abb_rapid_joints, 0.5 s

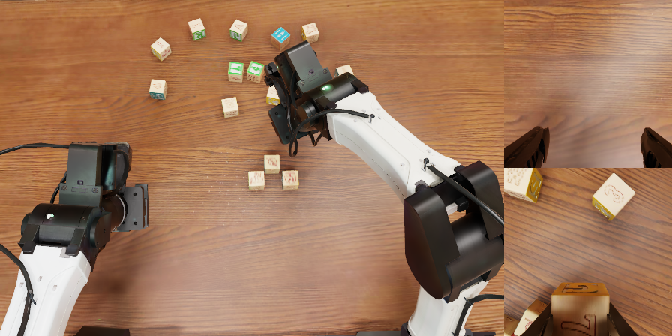R joints 26 112 84 -41 -1 1, 408 -49 95, 32 18 -93, 44 -90 -2, 29. L joints -6 63 45 -49 -3 -6, 250 233 140, 40 0 -92, 1 -100 0, 55. Camera 29 28 909, 33 -1 -94, -2 -100 0
T_ROB_R: MoveAbsJ [25.7,112.0,83.5,-40.9,-1.2,0.8], vmax, fine, tool0;
T_ROB_R: g_MoveTo 28.8;
T_ROB_L: MoveAbsJ [-5.6,62.9,45.3,-49.1,-3.2,-5.7], vmax, fine, tool0;
T_ROB_L: g_MoveTo 55.3;

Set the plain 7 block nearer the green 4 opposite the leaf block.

T_ROB_R: MoveAbsJ [41.4,93.8,63.9,-41.8,14.6,36.9], vmax, fine, tool0;
T_ROB_R: g_MoveTo 18.2;
T_ROB_L: g_MoveTo 56.1;
